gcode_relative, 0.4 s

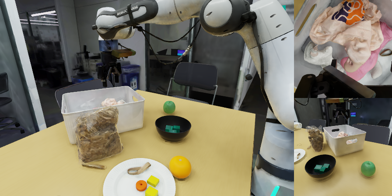R 711 -42 227, -1 0 -100, 1 100 0, 88. Camera 180 581 451, 43 -83 -35, -89 -46 0

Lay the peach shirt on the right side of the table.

G91 G1 X28.3 Y-1.8 Z-59.7 A-0.3 B0.3 C-3.3 S87.6
